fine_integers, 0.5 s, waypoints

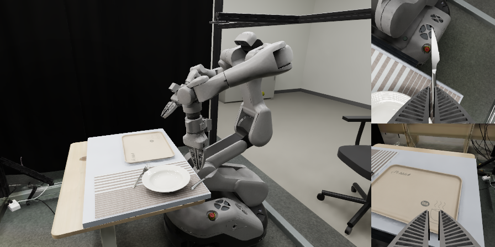R 410 -242 142, 71 20 -67, 25 -97 -1, 17. L 408 327 79, -13 -2 -99, -49 87 5, 6. Camera 777 1157 611, -32 -88 -34, -94 34 0
40957,-24177,14177,-27506,-3465,-12162,1739,40816,32707,7887,7718,-29074,-242,618

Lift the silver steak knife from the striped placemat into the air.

40959,-24189,14180,-27513,-3465,-12168,1831,38055,31922,4223,8326,-30769,-248,2500
